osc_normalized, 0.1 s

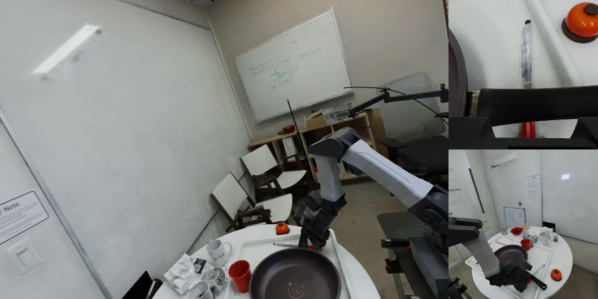R 344 -236 20, 62 -15 -77, -23 -97 0, 31. Camera 212 572 709, 41 -89 -20, -88 -33 -35

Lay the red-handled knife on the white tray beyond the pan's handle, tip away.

[0.001, -0.002, 0.003, -0.002, -0.004, 0.012, 0.22]
